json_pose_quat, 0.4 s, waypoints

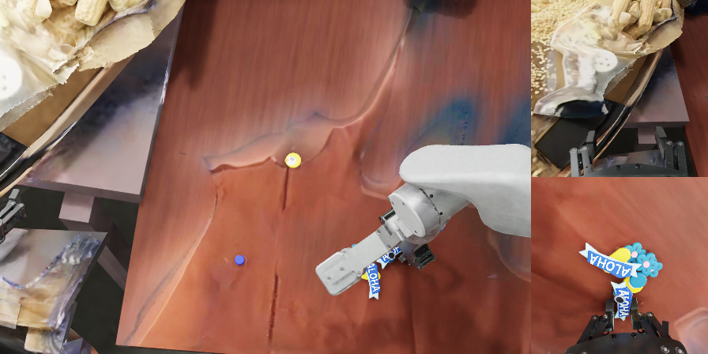R 346 -201 13, 0 0 -100, 91 42 0, 19. L 464 314 201, 78 -23 -57, -29 -96 -1, 70. Camera 119 36 1151, 30 -6 -95, -19 -98 0
{"right": {"position": [0.346, -0.201, 0.013], "rotation": [0.003, -0.540, -0.842, -0.001], "gripper": 0.019}, "left": {"position": [0.464, 0.314, 0.201], "rotation": [0.065, 0.877, -0.133, 0.457], "gripper": 0.070}}

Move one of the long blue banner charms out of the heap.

{"right": {"position": [0.347, -0.202, 0.042], "rotation": [0.002, -0.540, -0.841, -0.001], "gripper": 0.014}}
